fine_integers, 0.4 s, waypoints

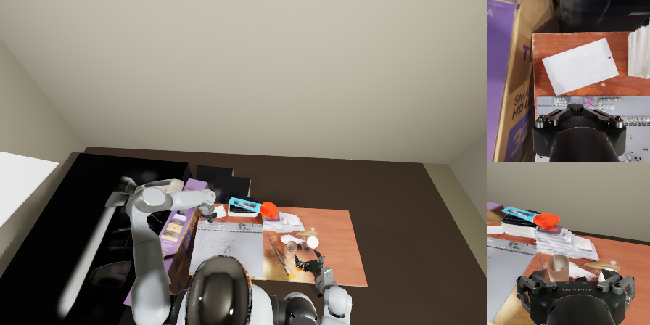R 303 -344 169, 79 21 -58, 26 -97 0, 102. L 495 177 16, 0 1 -100, 0 -100 -1, 2. Camera -60 -46 1337, 62 3 -79, 6 -100 1
30257,-34385,16871,-26633,-3512,-13760,10180,49455,17700,1634,-31365,-6,-12,186

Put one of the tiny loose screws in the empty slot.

30257,-34385,16871,-26633,-3512,-13760,10180,49532,17590,1037,-31399,-42,-12,0
